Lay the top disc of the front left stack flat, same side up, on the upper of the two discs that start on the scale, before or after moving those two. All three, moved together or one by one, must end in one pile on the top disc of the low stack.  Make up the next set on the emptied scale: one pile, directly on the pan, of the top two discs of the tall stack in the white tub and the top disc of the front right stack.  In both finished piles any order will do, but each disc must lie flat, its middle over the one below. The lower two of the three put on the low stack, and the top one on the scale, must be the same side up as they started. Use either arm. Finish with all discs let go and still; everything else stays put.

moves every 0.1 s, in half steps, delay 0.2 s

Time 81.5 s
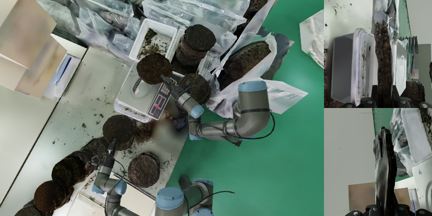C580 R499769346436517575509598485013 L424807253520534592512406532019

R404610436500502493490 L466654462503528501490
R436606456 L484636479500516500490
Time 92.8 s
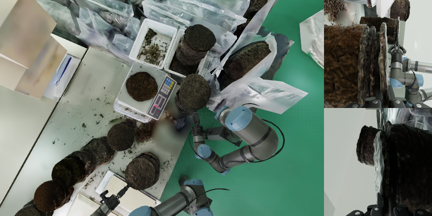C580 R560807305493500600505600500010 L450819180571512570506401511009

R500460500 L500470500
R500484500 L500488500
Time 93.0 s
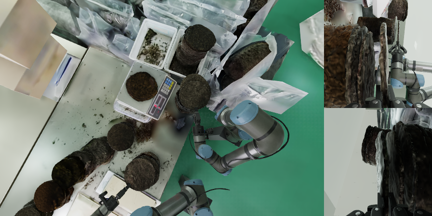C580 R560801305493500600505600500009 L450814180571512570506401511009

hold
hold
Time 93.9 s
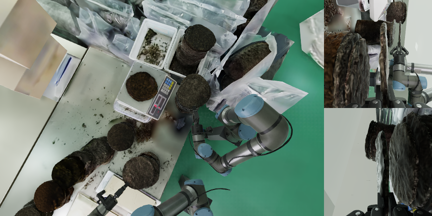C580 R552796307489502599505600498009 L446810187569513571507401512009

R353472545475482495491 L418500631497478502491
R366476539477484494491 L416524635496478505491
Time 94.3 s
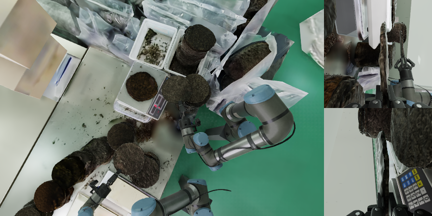C580 R526791315478518596509598483009 L431808211558517579508401515009

R418488524489486498491 L430580617494478513491
R428494521493486497491 L440608596494482513491
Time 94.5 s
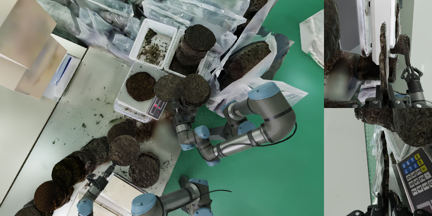C580 R519790317475522594511597480009 L425812220554519582509402517009

R428496521493486497491 L452622581496484512491
R430498521497484499491 L473616546497490507491
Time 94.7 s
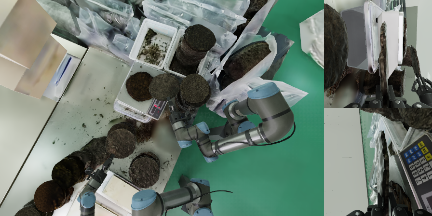C580 R511789319471526592512597477009 L419820230547523585513403519009

R430500521498482501491 L487598525498494504491
R428504521502478503491 L499570506
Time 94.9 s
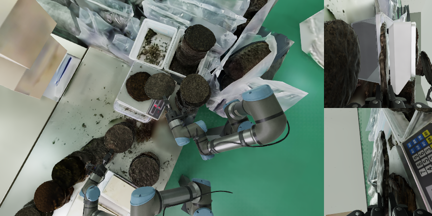C580 R505788321467527590513596476009 L415831237542526587516404521009

R425506520502476503491 L502552503
R421514522507472507491 L503526501
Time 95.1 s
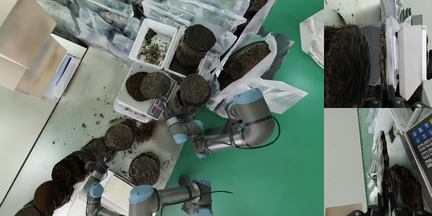C580 R497788324459527587514596476009 L414841239540527587517404522009

R418520524511468510491 L500512500
R434536519514470510491
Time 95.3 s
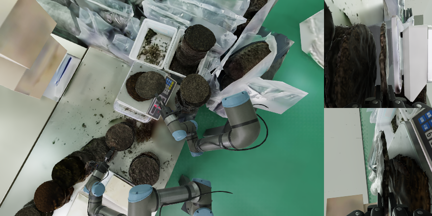C580 R492789325454526585514597478009 L414843239540527587517404522009

R449544516512474507491
R475546506505486504491
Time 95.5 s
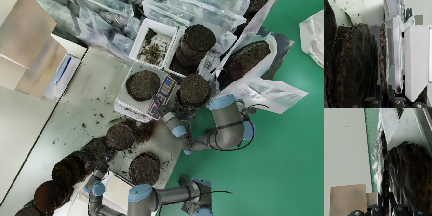C580 R483792328442520579512598484009 L414843239540527587517404522009

R491540504
R499522498
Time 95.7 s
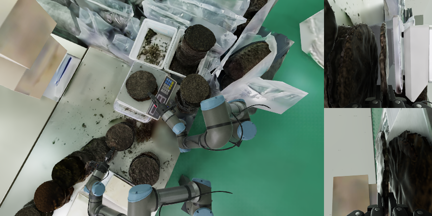C580 R480795329438517577511598487009 L414843239540527587517404522009

R499508498
hold
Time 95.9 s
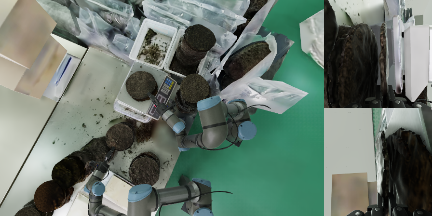C580 R480798329437517576511599487009 L414844239540527587516404522009

hold
R499500498500500500523 L500504500500500500523
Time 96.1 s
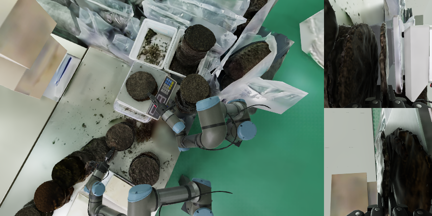C580 R480799329437517576511599487009 L414844239540527587516404522009

R497502499500500500523 L501506502500500500523
R498504501494500494523 L501510502489500505523
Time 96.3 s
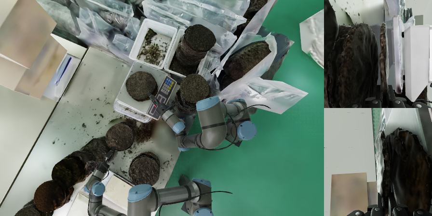C580 R480799329437517576511599487009 L414844239540527587516404522009

R498508501485500488513 L501512502479500511511
R499508503474500479500 L501518502460498519500
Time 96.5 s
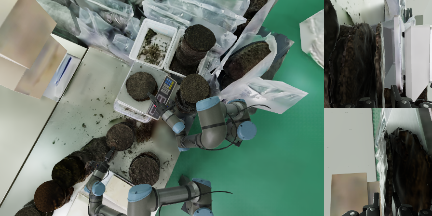C580 R479800329438518576512598487032 L414845239540528587517404524032

R499508503467500474500 L498520501450498525500
R500508504462502470500 L498520501449496524500
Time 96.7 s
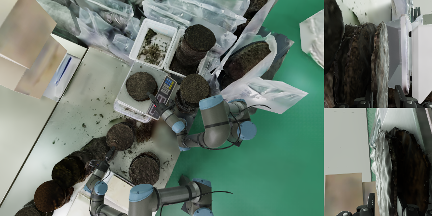C580 R479800329439525575516597482032 L414846239539537585520407531032

R499508503459502469500 L499516498455498522500
R500506500465500472500 L491508479474498512500
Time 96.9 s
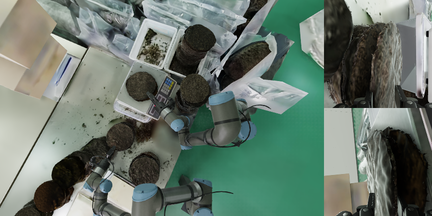C580 R479802329442542570527591468032 L414849239533557575529418549032

R503504498471500478500 L483498463490500507500
R515504483485500488500 L477488453
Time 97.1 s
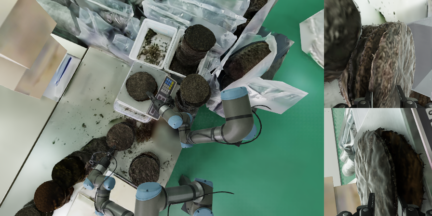C580 R479802329446553566534585460032 L414850239530564570531424557032

R525500469493500497500 L478482455
R532492461 L479446456500500500506
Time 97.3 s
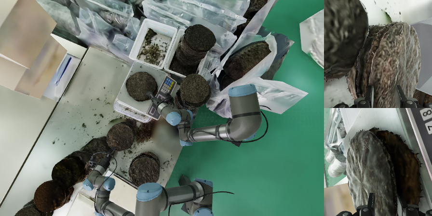C580 R480803329451562561540578452032 L411850235530566569532425558032

R530482462 L479414456498500501506
R528446465500500500508 L484406472498500501537
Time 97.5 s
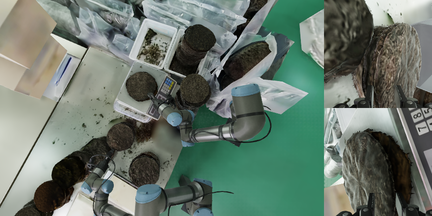C580 R483803325450562560540578452032 L410847231530566569532425558033

R526416467500500500508 L491422487499500503532
R516410480500500500538 L498456497501500502529
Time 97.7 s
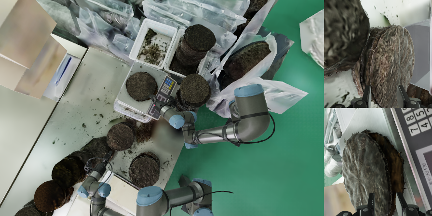C580 R486800321450562561540578452032 L408838227530566569532425558040

R507428488500500500531 L498478497501500502516
R499462498500500500529 L498496497
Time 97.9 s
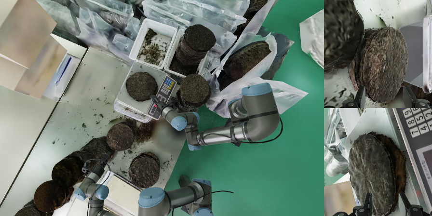C580 R487793320450562561540578452040 L408834227530566569532425558061

R500482500500500500517 L497496499
hold
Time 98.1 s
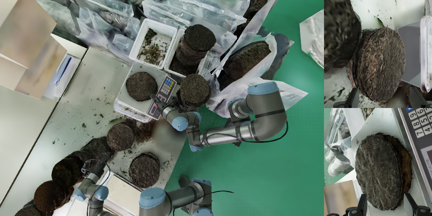C580 R488787319451562561540578452060 L408833227529566569532425558070

hold
hold
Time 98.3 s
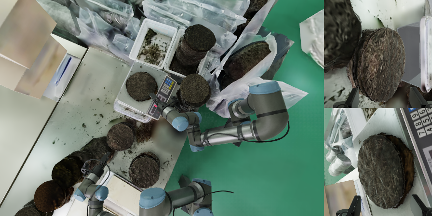C580 R488786319451562561540578452070 L408833227529566569532425558070

hold
hold
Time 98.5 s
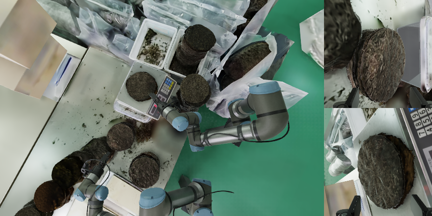C580 R488786319451562561540578452070 L408833227529566569532425558070

hold
hold
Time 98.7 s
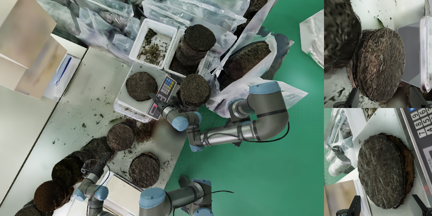C580 R488786319451562561540578452070 L408833227529566569532425558070

hold
hold
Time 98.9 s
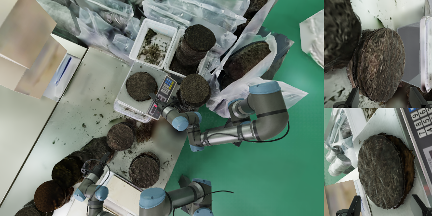C580 R488786319451562561540578452070 L408833227529566569532425558070

hold
hold
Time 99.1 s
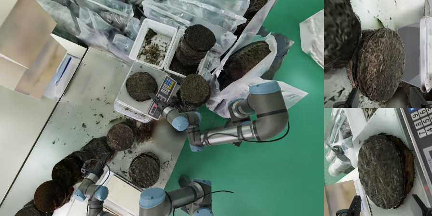C580 R488786319451562561540578452070 L408832227529566569532425558070

hold
hold
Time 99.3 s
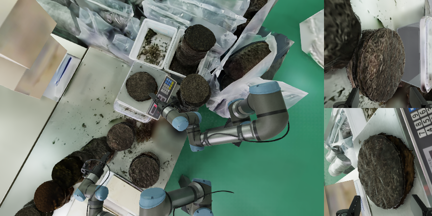C580 R488786319451562561540578452070 L408832227529566569532425558070

hold
hold
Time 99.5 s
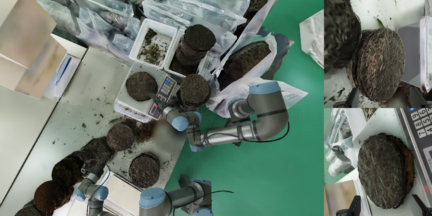C580 R488786319451562561540578452070 L408832227529566569532425558070

done
